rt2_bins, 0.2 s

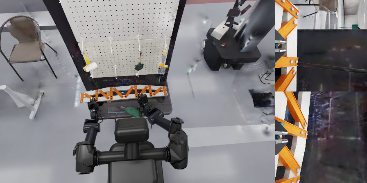R 595 -76 86, 92 23 -31, 24 -97 -1, 9. L 577 351 88, 96 20 -21, 21 -98 0, 9. Camera -129 -26 1452, 49 -2 -87, -5 -100 -1

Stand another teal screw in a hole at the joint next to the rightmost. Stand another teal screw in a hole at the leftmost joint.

0 128 127 128 127 128 128 202 128 128 127 128 128 129 203
